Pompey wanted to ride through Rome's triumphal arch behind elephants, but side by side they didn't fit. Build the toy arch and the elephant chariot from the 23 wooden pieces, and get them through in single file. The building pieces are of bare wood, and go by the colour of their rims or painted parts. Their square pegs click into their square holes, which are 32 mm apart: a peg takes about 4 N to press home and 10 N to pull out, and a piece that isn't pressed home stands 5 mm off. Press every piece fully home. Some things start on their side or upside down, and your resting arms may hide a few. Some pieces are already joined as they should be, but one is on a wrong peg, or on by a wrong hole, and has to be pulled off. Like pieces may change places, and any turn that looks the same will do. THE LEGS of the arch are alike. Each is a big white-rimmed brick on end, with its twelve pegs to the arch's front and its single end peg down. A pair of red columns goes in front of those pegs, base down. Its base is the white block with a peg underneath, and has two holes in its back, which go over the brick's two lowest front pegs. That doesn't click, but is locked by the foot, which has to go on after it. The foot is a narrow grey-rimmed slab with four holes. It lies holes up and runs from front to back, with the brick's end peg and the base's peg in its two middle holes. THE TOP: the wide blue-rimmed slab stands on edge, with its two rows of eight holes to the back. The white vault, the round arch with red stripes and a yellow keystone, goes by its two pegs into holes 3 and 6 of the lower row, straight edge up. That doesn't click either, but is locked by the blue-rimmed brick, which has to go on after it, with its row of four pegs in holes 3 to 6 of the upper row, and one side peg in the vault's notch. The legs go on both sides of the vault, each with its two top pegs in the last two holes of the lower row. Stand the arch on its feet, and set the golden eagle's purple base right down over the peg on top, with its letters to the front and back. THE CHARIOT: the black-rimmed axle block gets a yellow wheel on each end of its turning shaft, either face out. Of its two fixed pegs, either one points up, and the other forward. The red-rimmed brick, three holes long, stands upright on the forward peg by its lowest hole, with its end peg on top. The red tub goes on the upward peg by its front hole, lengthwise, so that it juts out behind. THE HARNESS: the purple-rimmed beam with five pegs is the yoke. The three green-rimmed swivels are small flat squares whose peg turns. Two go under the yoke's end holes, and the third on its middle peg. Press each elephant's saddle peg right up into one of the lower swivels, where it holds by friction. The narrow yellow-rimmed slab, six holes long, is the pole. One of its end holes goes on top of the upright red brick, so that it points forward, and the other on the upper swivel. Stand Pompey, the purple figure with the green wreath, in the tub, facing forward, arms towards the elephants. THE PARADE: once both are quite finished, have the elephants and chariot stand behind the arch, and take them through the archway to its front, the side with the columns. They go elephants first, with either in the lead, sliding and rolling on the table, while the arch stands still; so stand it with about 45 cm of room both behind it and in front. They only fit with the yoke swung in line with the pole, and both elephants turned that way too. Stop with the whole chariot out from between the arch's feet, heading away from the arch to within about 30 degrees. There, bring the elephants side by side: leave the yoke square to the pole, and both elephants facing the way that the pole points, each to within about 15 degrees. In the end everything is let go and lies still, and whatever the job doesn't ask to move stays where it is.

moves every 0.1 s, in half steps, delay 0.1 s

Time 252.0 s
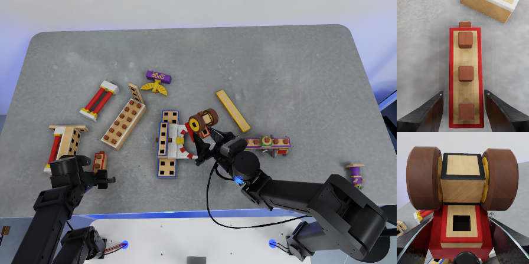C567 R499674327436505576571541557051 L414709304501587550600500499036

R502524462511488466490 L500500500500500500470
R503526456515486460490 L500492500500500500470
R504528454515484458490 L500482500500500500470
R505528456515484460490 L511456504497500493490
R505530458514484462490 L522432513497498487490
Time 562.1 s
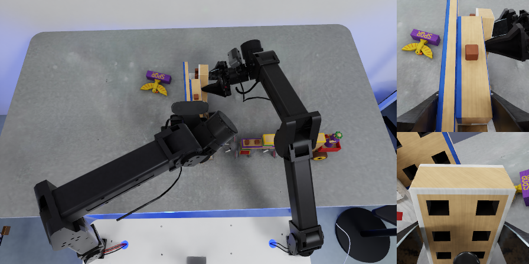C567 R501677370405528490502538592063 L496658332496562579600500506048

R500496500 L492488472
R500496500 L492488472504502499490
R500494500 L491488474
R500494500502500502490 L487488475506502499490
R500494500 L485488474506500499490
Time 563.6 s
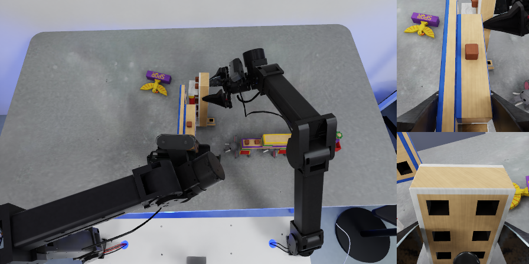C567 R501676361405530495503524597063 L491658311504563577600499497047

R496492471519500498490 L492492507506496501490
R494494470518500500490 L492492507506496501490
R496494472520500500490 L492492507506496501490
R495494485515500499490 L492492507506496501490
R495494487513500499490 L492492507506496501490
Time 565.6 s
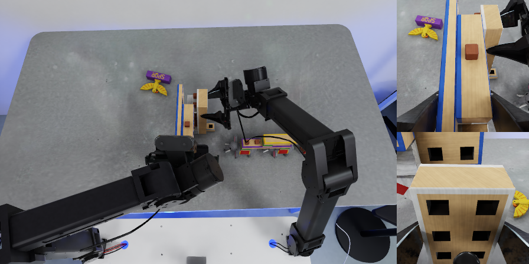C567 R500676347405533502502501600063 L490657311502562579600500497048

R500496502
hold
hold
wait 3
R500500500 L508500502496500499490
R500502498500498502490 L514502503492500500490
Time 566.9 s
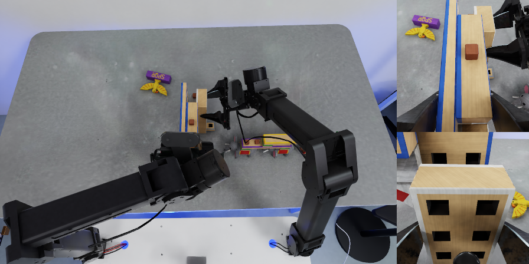C567 R499676348406533503503500600063 L493657312502563578600500498048

L512504501
L510506500
L510506500
L508506500
L504504499
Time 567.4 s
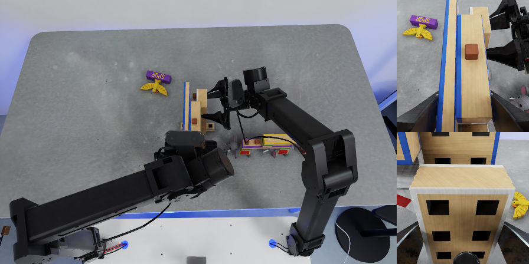C567 R499676347405532502502500600063 L495658313501563578600500498048

hold
L502504498
L502504498
L503504497
L503504497
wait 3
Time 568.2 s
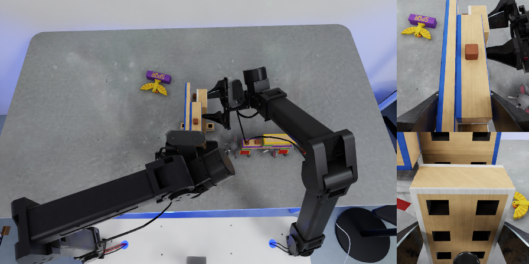C567 R499676347405532502502500600063 L495658313502564577600500498048

hold
hold
L502500500
hold
L504500501498500500490
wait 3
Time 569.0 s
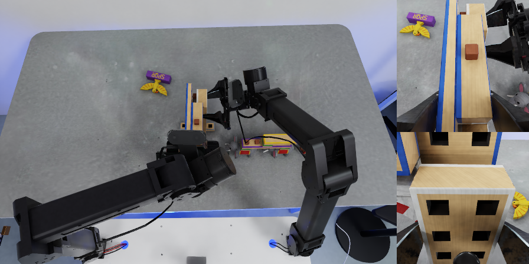C567 R499676347405532502502500600063 L496658313502565576600500497048

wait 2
L500498502
L502498502
L503498503
L504500501
L504500501
L504500501
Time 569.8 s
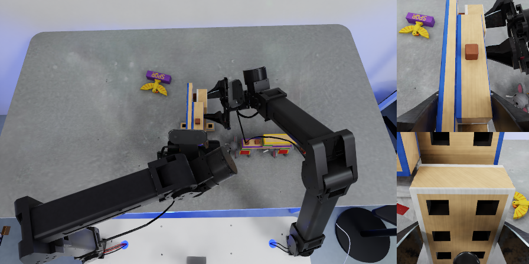C567 R499676347405532502502500600063 L497658313502565576600500497048

L504498501
L504498501
L504498501
L504498501
L504498501
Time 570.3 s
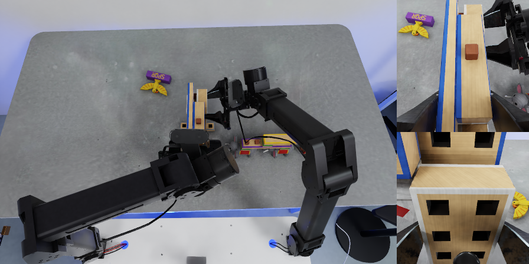C567 R499676347405532502502500600063 L497658313502565576600500498048

L504498501
L504500501
L504500501
hold
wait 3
R500500500500500500516
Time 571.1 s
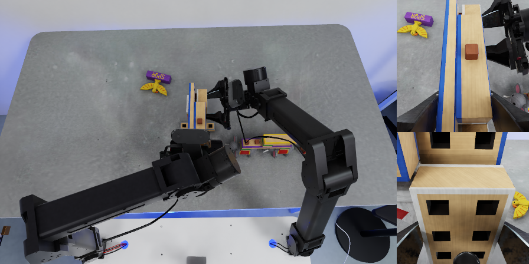C567 R500676347405532502502500600063 L498658313502565576600500498048

R500500500500500500516
R500500502500500500514
R503510507499504494500
R504510509499506494500
R505512507499506496500
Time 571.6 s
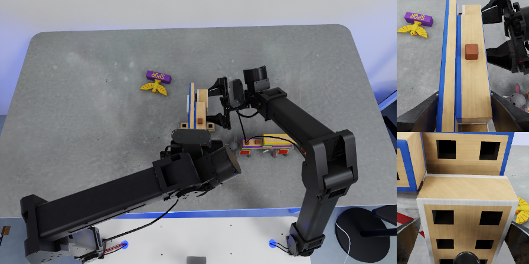C567 R499675347405530500500500600078 L498658313502565576600500498048

R503508505
R512504503
R520500500
R543486499498500498500
R560470498
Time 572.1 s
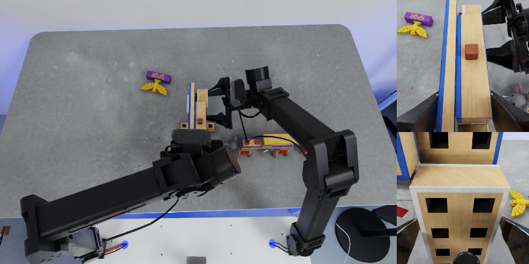C567 R502676348405533502503500600078 L498658313502565576600500498048

R556466498
R545464499495510495500
R538460502490522488500
R532460511489532483500
R527468516487540483500
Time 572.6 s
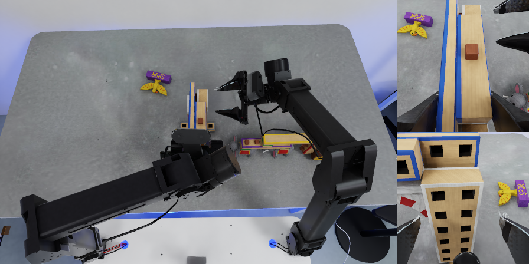C567 R513667349408538510511502599078 L498658313502565576600500498048

R521476519484542486500
R514476521484544488500
R508476522484544490500
R504476521486546491500
R499476522485546493500
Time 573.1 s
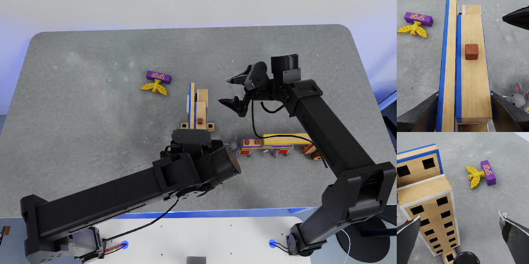C567 R517661353420550533543509590078 L498658313502565576600500498048

R495474523485546493500
R491472521485544493500
R488472516486546491500
R485470511488546491500
R486472509488546491500
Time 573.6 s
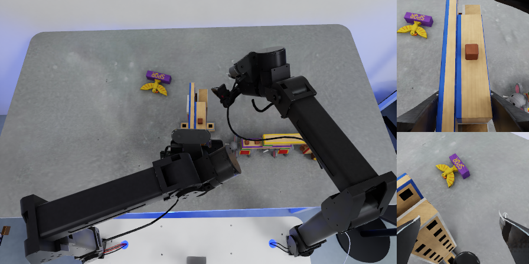C567 R514655357439561551571513570078 L498658313502565576600500498048

R484474507488546491500
R487474505490548490500
R485472501492550490500
R484470499493550492500
R482474496493550492500
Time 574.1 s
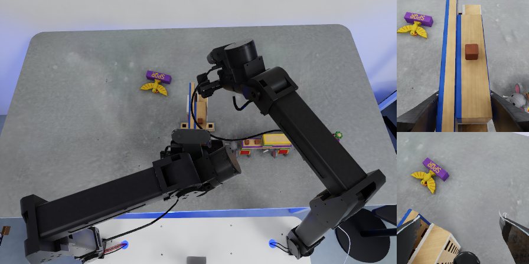C567 R508648357464569563591510541078 L498658313502565576600500498048

R480480496493550492500
R481496494494546491500
R483508494494538491500
R485512495495532493500
R493506496497522495500
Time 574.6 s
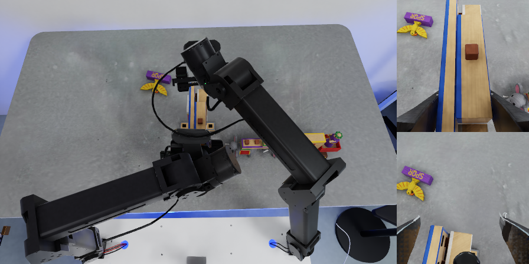C567 R501646356489574567599504512078 L498658313502565576600500498048

R500508498499516496500
R502508498501512496500
R498510500502510498500
R494510499502510498500
R496512501502510498500
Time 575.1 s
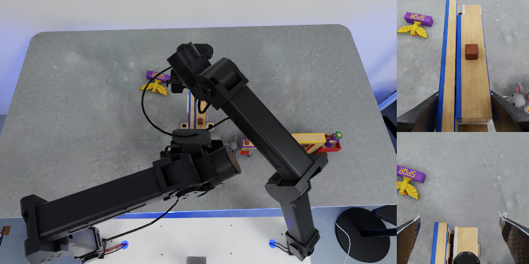C567 R500648355497575566600502502078 L498658313502565576600500498048

R498510502503510497500
R500504502502506498500
R503500503
R503498503
R503498503
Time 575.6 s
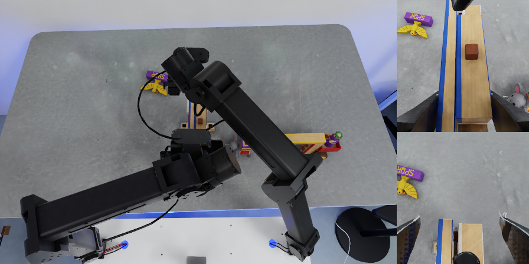C567 R498650354500575566600501500078 L498658313502565576600500498048

R503496505
R503496505
R502496502
hold
hold
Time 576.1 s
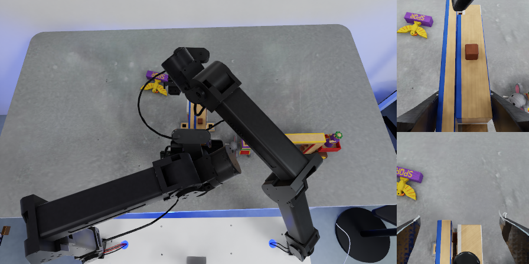C567 R499650355500575567600501499078 L498658313502565576600500498048

hold
hold
R501518496494500499500
R500536490486500499500 L502500500
R499548485480500500500 L502500498
R499552484477498501500 L504498499
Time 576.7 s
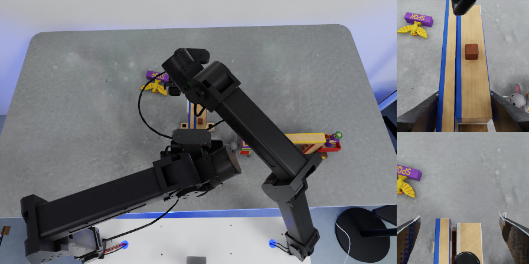C567 R499652354501577564600501498078 L498658313502565576600500498048

R499538485484498501500
R499530487485498501500
R498528489485498501500
R498526489488498499500
R498524491490500500500
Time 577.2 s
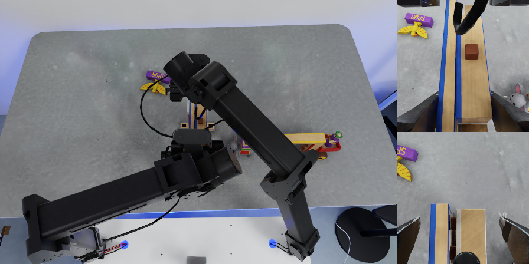C567 R499660352501583555600500498078 L498658313501564576600501498048

R498520489490500500500
R498524489488498499500
R498524489490498500500
R498520491491498502500
R498520491489498502500
